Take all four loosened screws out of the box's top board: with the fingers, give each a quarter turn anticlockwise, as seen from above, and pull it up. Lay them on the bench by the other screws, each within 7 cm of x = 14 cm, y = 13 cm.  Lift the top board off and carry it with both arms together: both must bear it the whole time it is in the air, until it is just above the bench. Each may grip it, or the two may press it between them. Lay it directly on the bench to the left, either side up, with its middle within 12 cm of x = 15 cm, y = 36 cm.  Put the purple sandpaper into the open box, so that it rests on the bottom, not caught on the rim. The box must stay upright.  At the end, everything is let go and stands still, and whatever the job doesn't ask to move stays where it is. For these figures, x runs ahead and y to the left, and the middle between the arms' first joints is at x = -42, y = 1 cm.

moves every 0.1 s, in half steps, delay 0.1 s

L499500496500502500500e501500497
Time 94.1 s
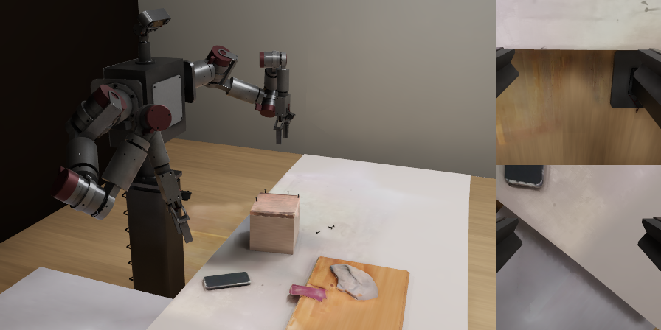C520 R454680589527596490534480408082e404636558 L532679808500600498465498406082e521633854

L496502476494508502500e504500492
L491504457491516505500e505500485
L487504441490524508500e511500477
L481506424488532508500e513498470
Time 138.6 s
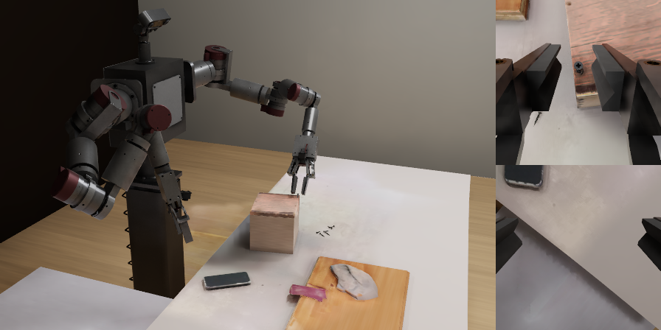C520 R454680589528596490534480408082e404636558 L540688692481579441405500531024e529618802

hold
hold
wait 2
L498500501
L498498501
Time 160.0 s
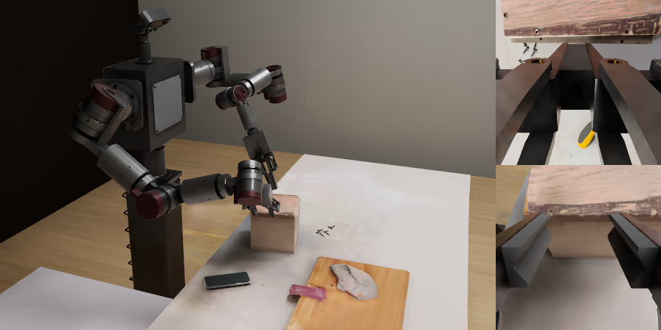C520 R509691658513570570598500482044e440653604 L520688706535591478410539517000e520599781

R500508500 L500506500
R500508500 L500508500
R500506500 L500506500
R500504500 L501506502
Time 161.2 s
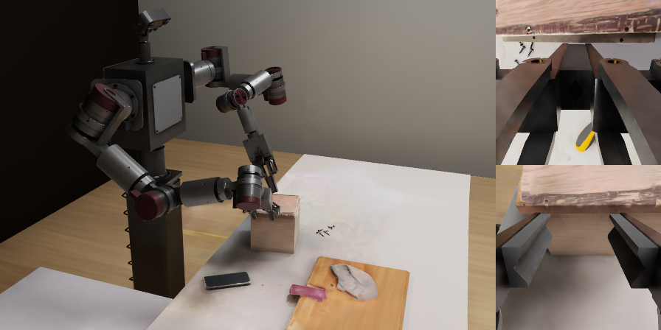C520 R509694658513570570598500482044e439654604 L520691706535591478410539516000e520601781

R501506502 L500504500
hold
hold
hold
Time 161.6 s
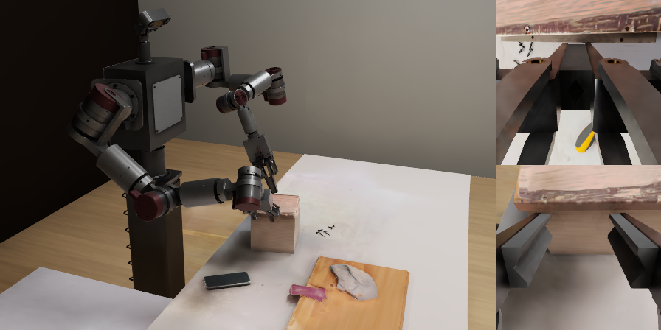C520 R509694658513570570598500482044e439654604 L520692706535591478410539516000e520601781

hold
R499502503 L499502496
R500502506 L500500494
R499502504
R499500504 L499500496
R502500506 L498500494
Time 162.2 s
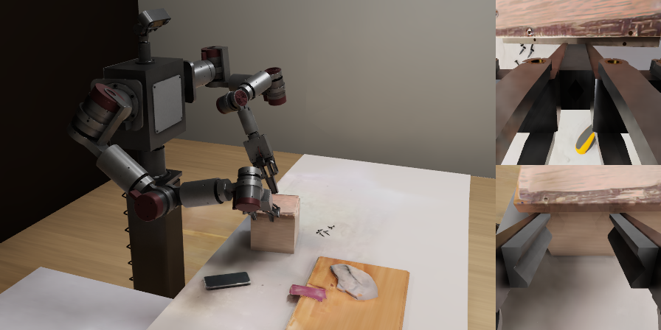C520 R509695658513570570598500482044e439654604 L521692706536591478409539516000e520601780

R502500506 L499500496
L499500496
R501500502 L498500494
L498500494
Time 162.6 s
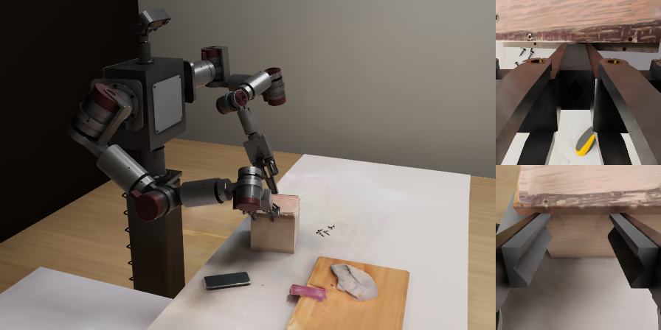C520 R509695659513570570598500482044e439654605 L521692705536591478409539515000e520601780

R501500502 L499500496
R499500504 L498500494
L499500496
L497500497
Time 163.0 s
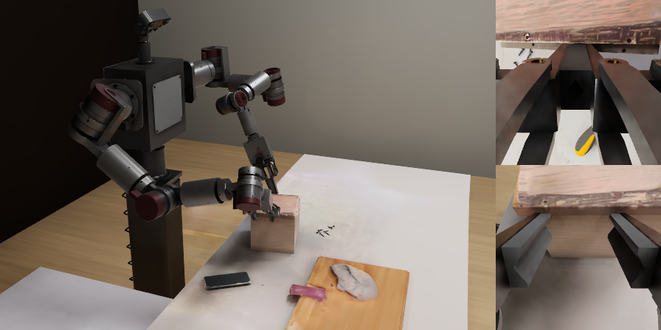C520 R509695659513570570598500482044e439654605 L521693705536591479409539516000e519602779

R501500502 L496500495
R501500504 L498500494
L498500494
L497498492
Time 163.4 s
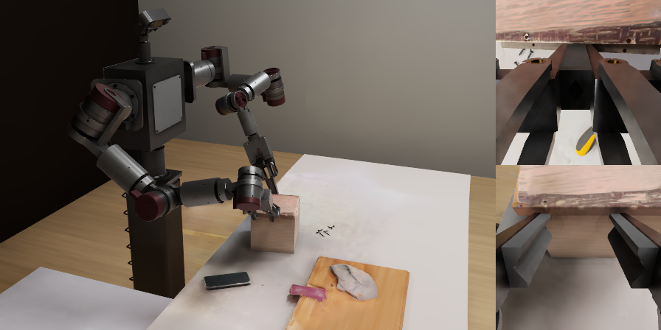C520 R509695659513570570598500482044e439654605 L521693704536591479409539516000e519602778

L495498493
R501500504 L495500493
R501500504 L497500492
R501498504 L497498491
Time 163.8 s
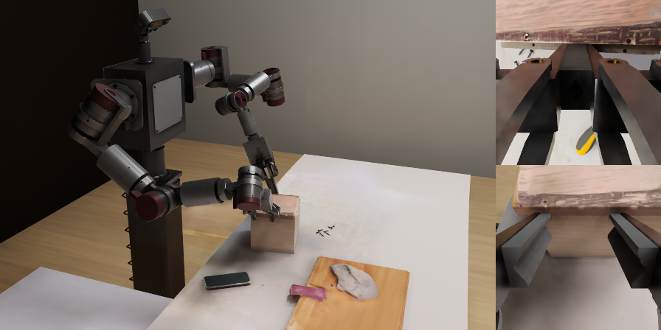C520 R509695659513570570598500482044e439654605 L521693704536591480410539516000e518602778

R500498506 L495498491
R502500506 L495500491
R501500504 L495500491
R499498504 L495498491
R499498504 L497498491
R501500504 L495500493
R502500506 L495500491
R501498504 L495498491
R501498504 L497498492
R502498506 L495500493
R501498504 L495498491
R501498504 L497498491
R499500504 L495498493
R499500504 L495498493
R501498504 L495500491
R501498504 L495498491
R502496506 L497496492
R499492504 L495494493
R499486504 L495488493
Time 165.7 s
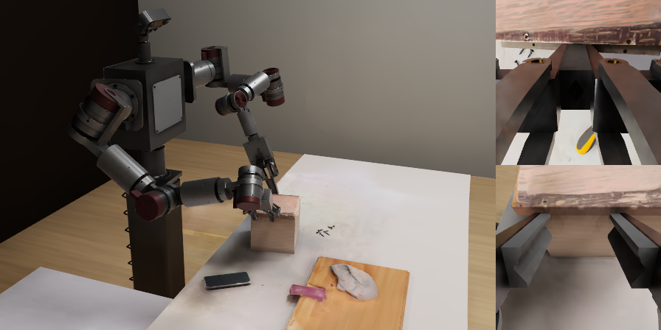C520 R509695659513571569598500482044e439654605 L521693704536591480410540516000e518601778

R499482504 L497482491
R501478504 L497478492
R501476504 L497476492
R501476504 L499476492
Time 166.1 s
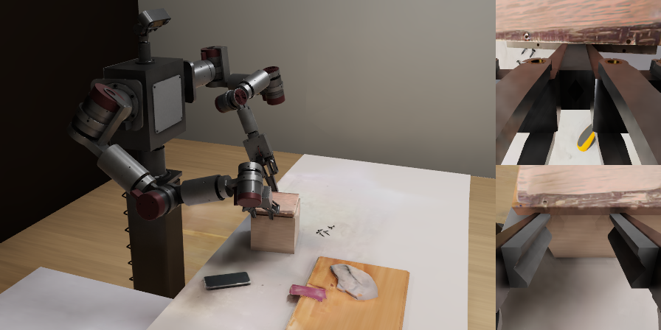C520 R509693659512571569598501481044e439653605 L520690704536591480409539516000e518600778

R501476504 L499476492
R502476506 L497478492
R502478506 L497480492
R501486504 L497488492
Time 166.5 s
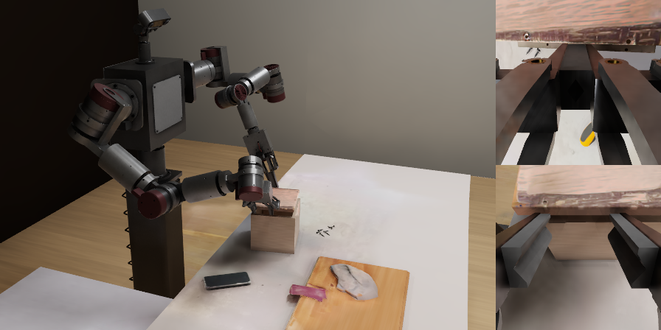C520 R509689659512571569598501481044e441652605 L521686704536591480409539516000e518598778

R499494504 L497494492
R499496504 L497496492
R501496504 L497496492
R502496506 L497496492
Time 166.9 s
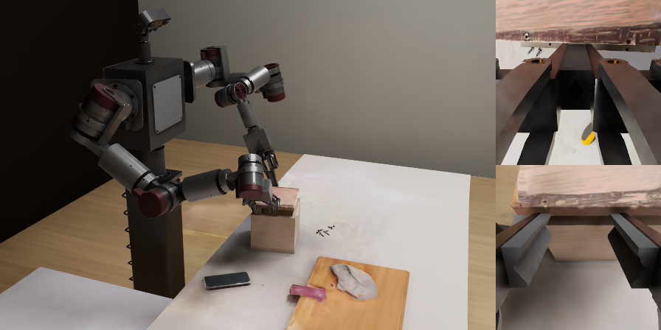C520 R509688659513571569598501481044e441652605 L521685704536591480409539516000e518597778

R499496504 L497496492
R499496504 L497496492
R502496506 L497496492
R501496504 L497496492
R499496504 L495496493
R499498504 L495496493
R499498504 L497496492
R502496506 L497496492
R501496504 L497496492
R499496504 L497496492
R499498504 L497496492
R501498504 L497496492
R501496504 L497498492
R501496504 L497496492
R501498504 L497496492
R500498506 L497498492
R502496512502502499500 L506498498498504501500
R507496519502506499500 L512496504498508501500
R507498525502508499500 L518496508498510501500
R507498525502508499500 L520496510498512501500
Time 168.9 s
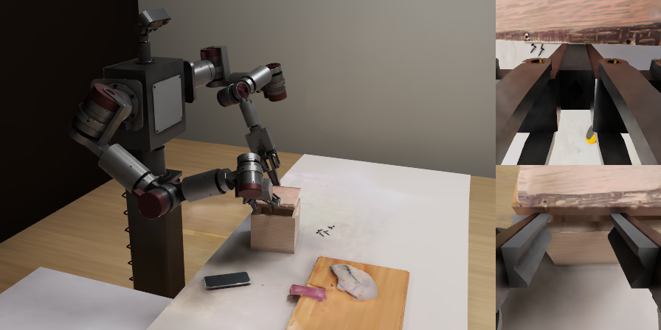C520 R509687661515571569598501478044e440653606 L523685706535591479410539519000e520597781

R507498525502508499500 L522498509498510501500
R508498527501510497500 L522498509497510499500
R507498525501508497500 L517496507497510499500
R507498525502508499500 L518496508498510501500
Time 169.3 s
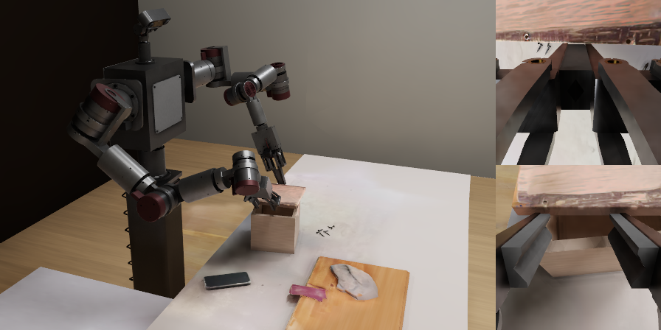C520 R511688665520571568596501471044e438656609 L528685709534591477412540526000e524597787

R509498524502510499500 L520498508496510501500
R508498527502510499500 L520498510496510501500
R508498527502510499500 L520498510498510501500
R509496524502508499500 L517496507498510501500
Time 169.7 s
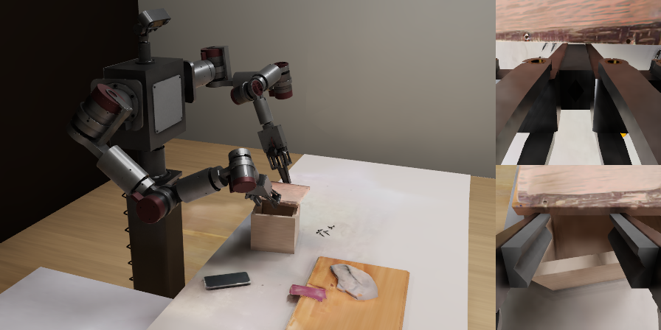C520 R512688669525570567594501465044e436658612 L532685712532591474414540532000e528598793

R509496524502508499500 L515498507498510501500
R509496526502510499500 L518498508498510501500
R508498529500510500500 L520496510498510501500
R508498529499510498500 L519498510496510501500
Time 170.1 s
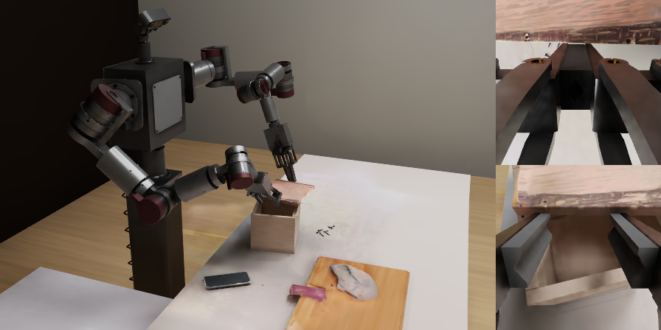C520 R515688674530570565590501457044e435660616 L537685715531591472417540539000e530598800

R509496524501508497500 L515498507496508501500
R509496524502508499500 L515498507498510501500
R509496526502510499500 L518498508498512501500
R510498528502510499500 L518498508498510501500
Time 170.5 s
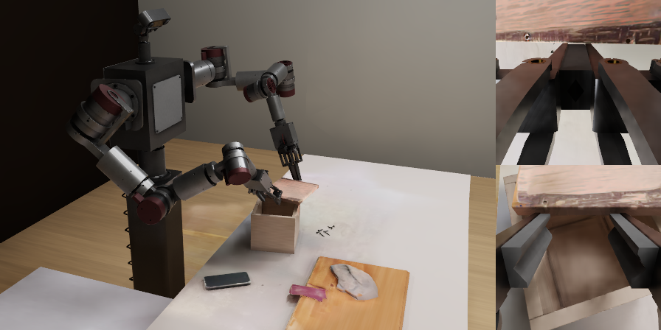C520 R516688679535570562587500451044e433661620 L542685718529591469421541545000e532599807

R510498528502510499500 L518498508498510501500
R509496524501508497500 L513498506498508501500
R509496524501508497500 L515498507496508501500
R510496528502510499500 L518498508496512501500
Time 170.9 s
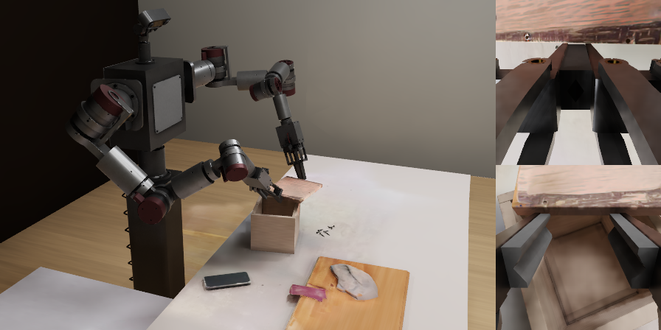C520 R518688683540570559583500445044e432663625 L547685720527590467424541551000e533599813

R511496530502512499500 L519498510498510501500
R513496529501510497500 L519498510498510501500
R510496522502508499500 L513498506498508501500
R509496524502508499500 L513498506498508501500
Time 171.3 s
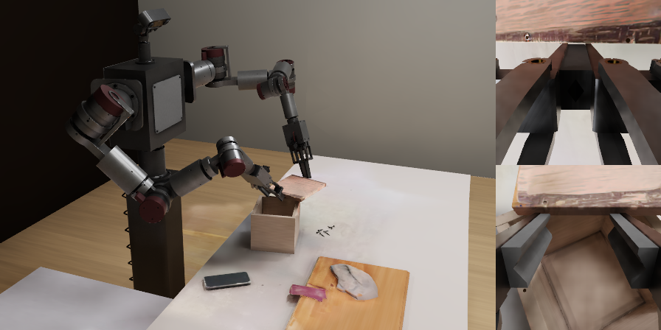C520 R520688689544570556579500438044e430664629 L551685723524590464429542556000e534600819

R512494528501510497500 L515498507498510501500
R513494529501512497500 L518500508498510501500
R513496529502510499500 L518500508499510503500
R509496524502508499500e502498506 L511498507499508503500
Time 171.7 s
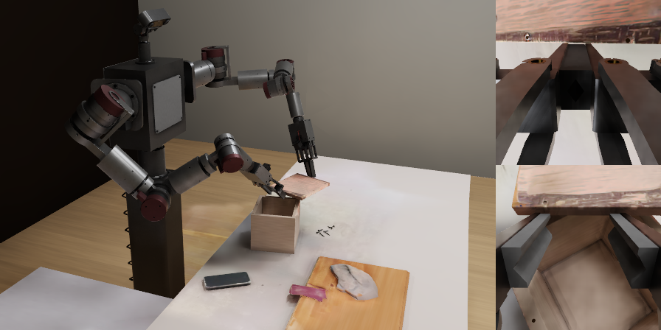C520 R522688694549570553574500432044e429664634 L556685726522590462433542562000e534600823

R511494524499508498500e503498503 L510500505496508501500
R514496522499510498500 L515504505496510501500
R514496527501510497500 L516504509499508503500
R515496529501510497500 L516504509499508503500
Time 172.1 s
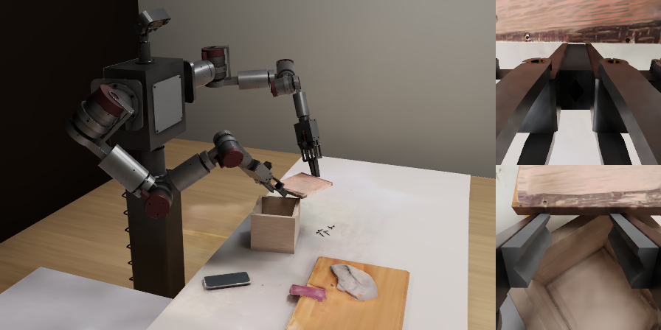C520 R524688698552570549569499427044e429663636 L560685728519590460438542566000e534600827

R511496524502508499500e507496502 L510504505498508501500
R511496524502508499500e509496497 L510506505496506501500
R516500522499510498500 L513510508497508503500
R516500526501510497500 L514514510499508503500
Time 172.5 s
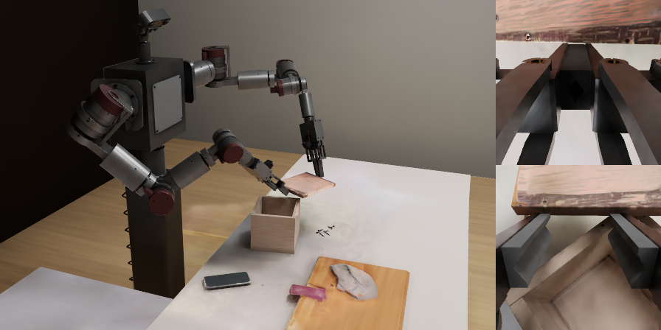C520 R526689703556569545564500423044e429663638 L564686730517589459442543570000e534601829

R515498529501510497500 L513514508499508503500
R513498523501510497500e511494500 L508512506499506503500
R513500523501508497500e515492495 L508512506499504503500
R516504522499506498500 L510514505497506503500
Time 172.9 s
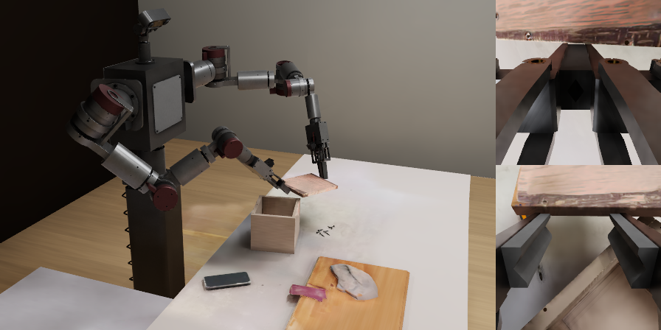C520 R528690708559569542558500418044e430662641 L568689733514590458446543573000e534603830

R517504524502510499500 L513518506497508503500
R516502526501510497500 L511518507499508503500
R513502523499508498500e517490500 L506516506499506504500
R513504519e522488490 L505518507
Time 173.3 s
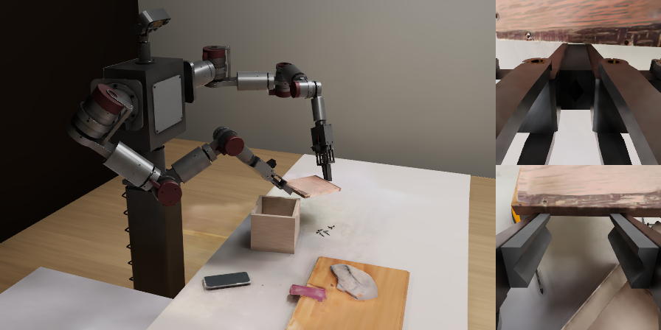C520 R531692713562569537552500414044e431660644 L572692735511589456450543575000e534605831

R518506515499502496500 L505520507
R516508515 L505520507
R515508518 L505522509
R514504514e517488494 L502518506
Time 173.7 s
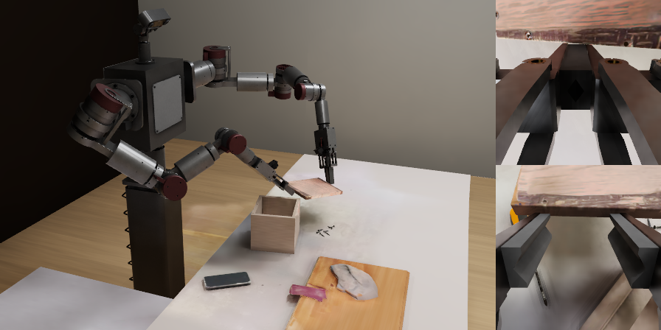C520 R534695716563569536550499414045e434659644 L575696737510589456451543576000e534607831

R513508512e520490491 L500518506
R516510509 L503522508
R515512512 L503524508499498504500
R515512512 L502524506
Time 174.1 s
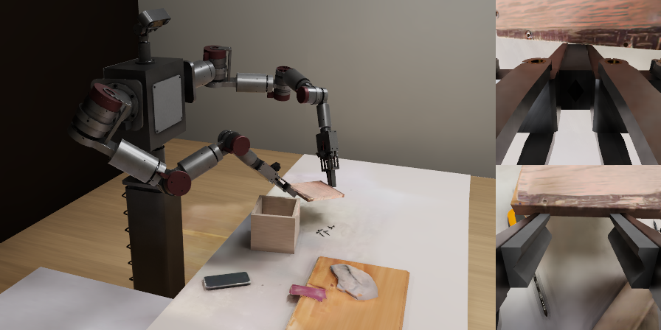C520 R536698719563569536550499414045e436657644 L577700740510589456450543575000e533609831

R510508511 L499518503
R510510511 L499518504
R512514510e513490500 L502522506
R513514512e513490500 L500526506499498503500
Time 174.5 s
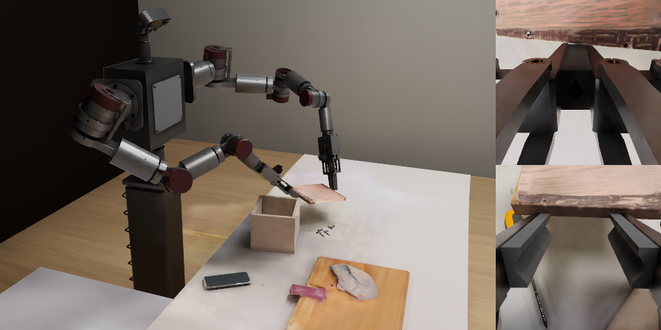C520 R538701721563568536550499413045e437656646 L579704742509589456449542575000e533611831

R515512512 L500526506
R510508509 L499520503
R510510509 L499520503
R512514510 L501522504499498503500
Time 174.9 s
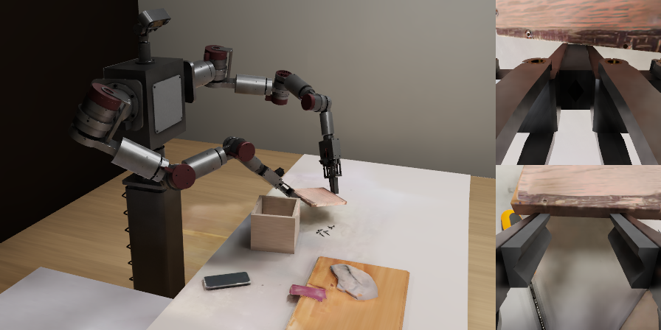C520 R540705723564568536550499414045e438654647 L581709744510589456448542574000e533614831

R513514512 L500524506
R514514514 L500526506
R510510511 L499520504
R510508509 L499520503
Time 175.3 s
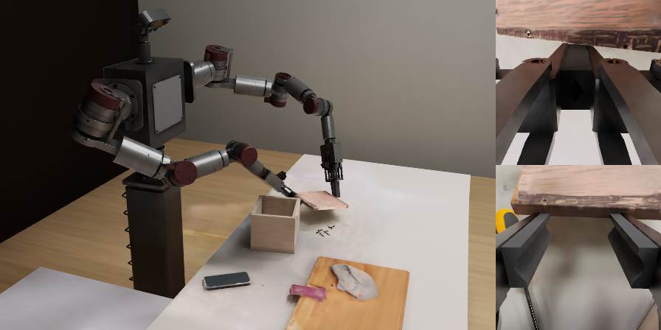C520 R542708725564568536550498414045e439653649 L582713746510589456448543574000e532616830

R512512510 L499522504498500505500
R513514512 L500526506498500505500
R511514513 L499528504
R508508512 L496520501499500504500
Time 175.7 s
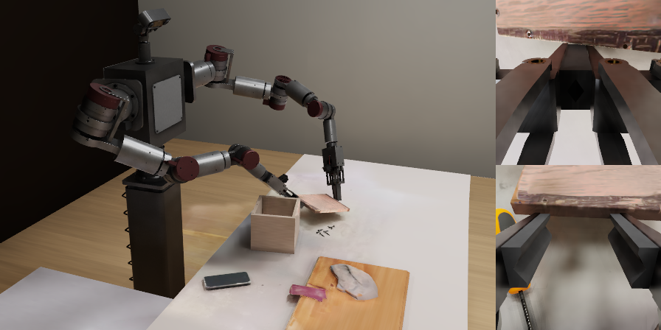C520 R544712727564568536550498414045e440651651 L584718748509589455448543574000e532619829

R509506507 L496516499
R508508506 L497516499
R506508506 L496516499
R504506505 L493514498499500503500
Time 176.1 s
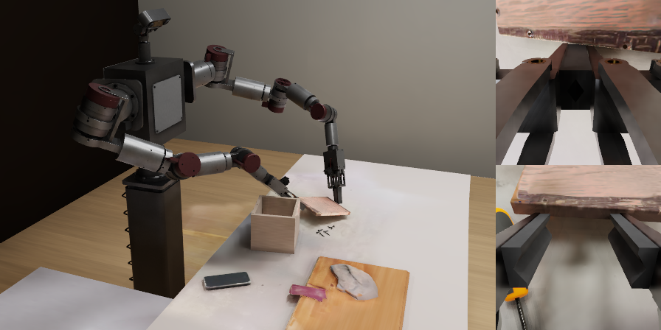C520 R545715728564568536550498414045e440649653 L585722749508589455447542574000e531621827

R503504503 L492512496
R503504503 L492510494
R500500500 L499506498
R497494499 L508506504
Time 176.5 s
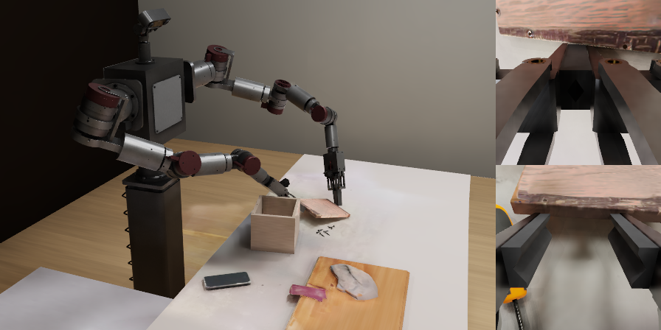C520 R545717728564568536550498414045e440648654 L585724750508589455447542574000e531623826

R496498495 L510506503
R494500496 L510504505
R495496498 L502498506
R497490499 L496492508
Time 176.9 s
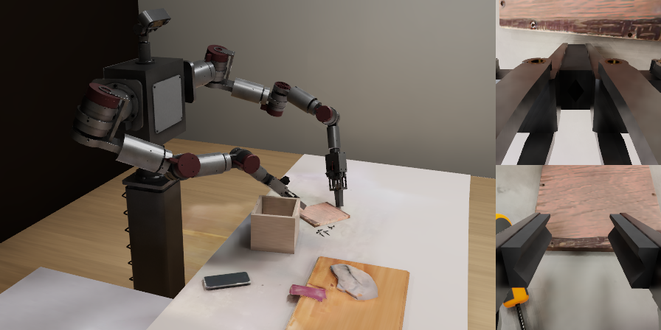C520 R545714729565567537550498413045e440649653 L586725750506589454446542573000e530624823

R499484498500502500507 L497484510498500501517
R499480496501502502507 L500476513500500500517
R497476499500500500520 L500474511500500500540
R499474498500500500517 L501472508500500500535
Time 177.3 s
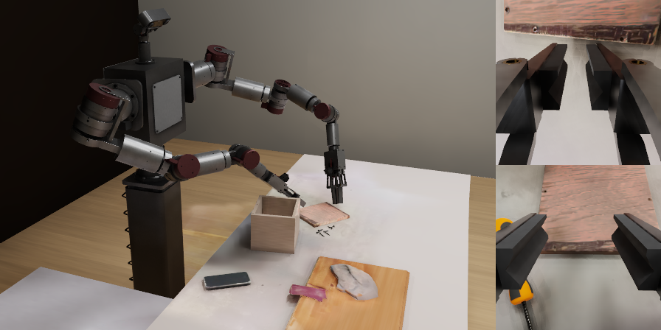C520 R545710728565567536550499413053e440650652 L585721751505588454446542573021e531622827

R499476498500500500526 L503472508500500500540
R499474498500500500517 L501472504500500500540
R499486498500500500510 L501484502500500500527
L503494501499500498512
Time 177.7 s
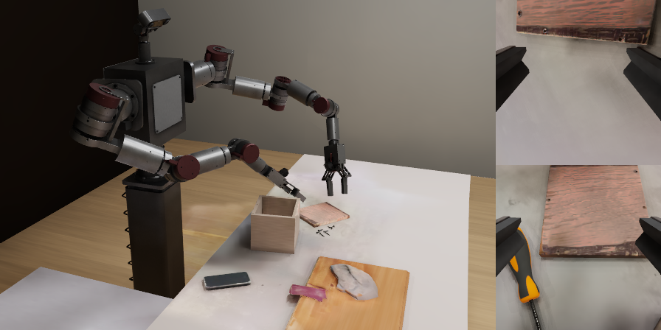C520 R544706728565567536550499413080e440650651 L585716752505588454446541573075e532619830

hold
hold
hold
hold
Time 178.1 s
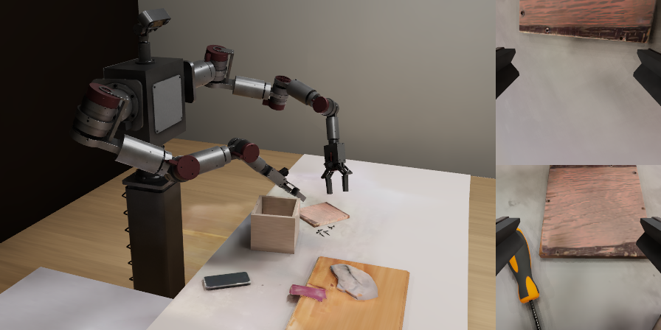C520 R544706728565567536550499413081e440650651 L585716752506588453446542573082e532619831

R498492501e500500500
R491472499e494502502
R486450486499500503500e489506504
R486436460499506504500e485508505
R490426429499514504500e483510506
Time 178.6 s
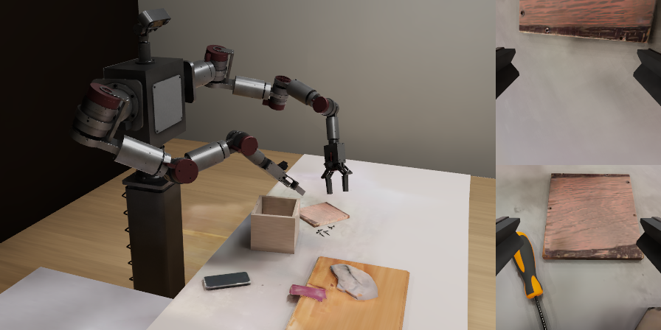C520 R543697726565568535549499413081e439651652 L585716752506588453446542573082e532619831

R493430396498518507500e480510505
R491444374499524509500e482510504
R485462369501526510500e484510502
R483480387501524508500e487508500
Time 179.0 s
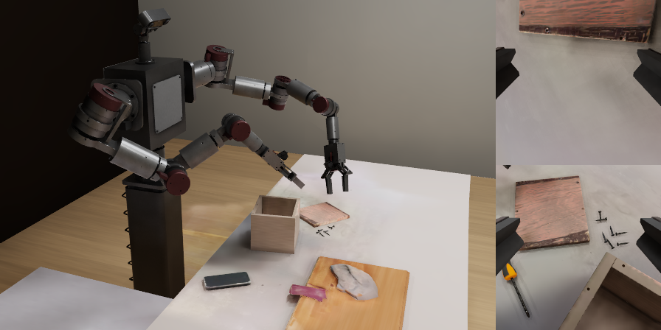C520 R541683703566571525535500406081e436652652 L585716752506588453446542573082e532619831

R487494428500516506500e492504501
R492500473499506504500e498500501
hold
hold
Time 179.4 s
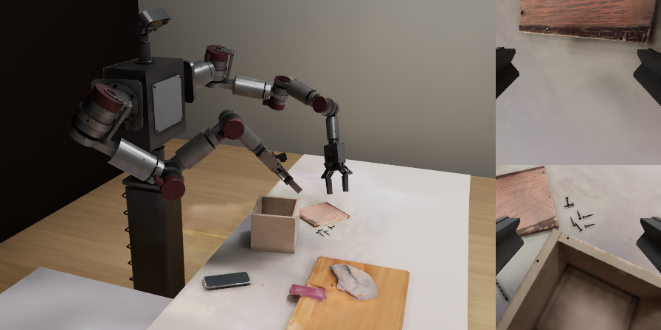C520 R539681690565574519526502403081e434654652 L585716752506588453446542573082e532619831

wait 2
R508508474501504502500e501502491
R523534405500516506500e505508473
R534566316498532513500e510512450
R527590244498544518500e511514430
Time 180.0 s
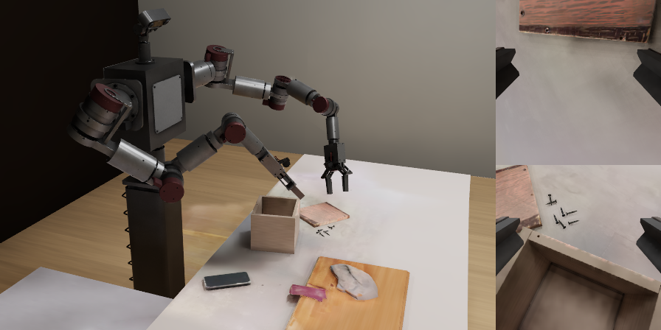C520 R542685677564576514518503402081e435654648 L585716752506588453446542573082e532619831

R507598204497550520500e509516418
R479594197497552520500e507514413
R455580221498548518500e500512417
R447558281498536513500e497508433
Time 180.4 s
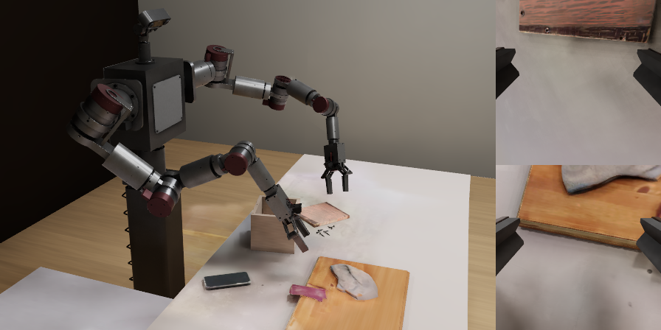C520 R542704618553584492482502402081e437657633 L585716752506588453446542573082e532619831

R462534363498522507500e495504457
R484512444499510503500e498502482
R497504491
hold
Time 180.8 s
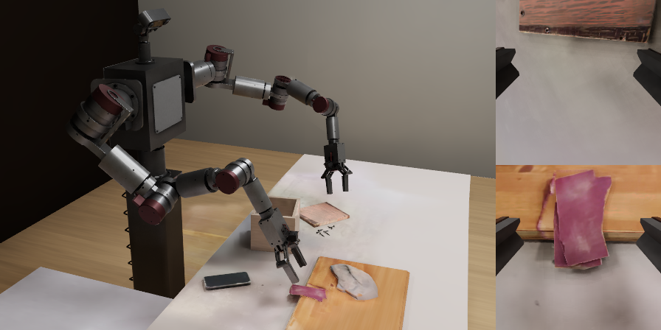C520 R535711593547587484469499405081e437658625 L585716752506588453446542573082e532619831

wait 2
R498508501
R496518499
R494524500
R494524500
